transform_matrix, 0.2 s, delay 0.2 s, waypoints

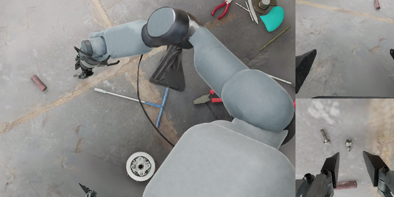R 599 -156 39, 31 28 -91, -83 55 -12, 37. L 304 211 234, 81 -12 -58, -14 -99 1, 101. Camera 109 41 1453, 14 -19 -97, -81 -59 0
right matrix: -0.469 -0.826 0.314 0.599 -0.786 0.552 0.280 -0.156 -0.404 -0.116 -0.907 0.039; gripper: 0.037
left matrix: 0.573 -0.145 0.806 0.304 -0.074 -0.989 -0.125 0.211 0.816 0.012 -0.578 0.234; gripper: 0.101

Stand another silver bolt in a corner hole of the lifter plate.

right matrix: -0.482 -0.815 0.321 0.604 -0.776 0.568 0.276 -0.158 -0.407 -0.116 -0.906 0.023; gripper: 0.030
